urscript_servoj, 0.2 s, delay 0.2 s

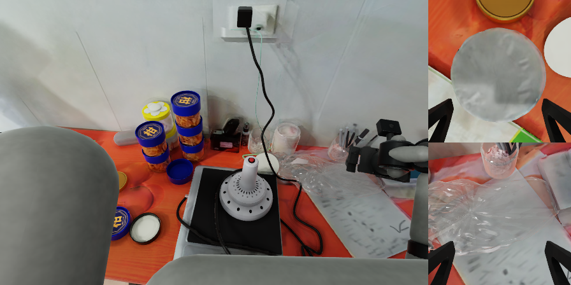R joints 16 16 30 -139 42 89 20, 450 -353 161, 56 -16 -81, -26 -97 1, 89. L joints -20 71 -29 -53 18 -17 -63, 403 567 84, 23 -31 -92, -82 -57 -1, 89. Torso joints 649. Base. Camera 67 57 644, 70 3 -72, 3 -100 -2
servoj([0.2732, 0.2811, 0.5280, -2.4267, 0.7375, 1.5563, 0.3427]) # right
rq_move(2) # right
servoj([-0.3520, 1.2451, -0.5007, -0.9236, 0.3128, -0.2887, -1.1077]) # left
rq_move(3) # left
set_torso([0.649])
set_base([0.000, 0.000, 0.0000])

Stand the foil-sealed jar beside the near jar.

servoj([-0.3382, 1.2014, -0.4661, -0.8880, 0.2726, -0.2993, -1.1113]) # left
rq_move(1) # left
set_base([0.000, 0.000, 0.0001])
